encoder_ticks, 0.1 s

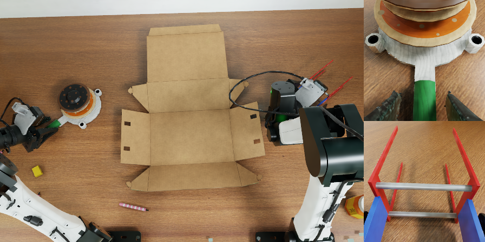R joints 4 119 43 41 51 27, 422 -350 33, 57 -74 -36, -78 -62 2, 94. L joints 48 128 82 -54 50 103, 339 441 24, 51 -59 -63, -75 -66 -1, 44. Camera 17 12 867, 36 3 -93, 0 -100 -3
2091,3398,2535,2519,2623,2355,94,2598,3501,2986,1432,2620,3215,44

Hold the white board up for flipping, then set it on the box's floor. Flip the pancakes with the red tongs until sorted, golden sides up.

2091,3398,2535,2519,2623,2355,94,2599,3516,2979,1444,2632,3202,44
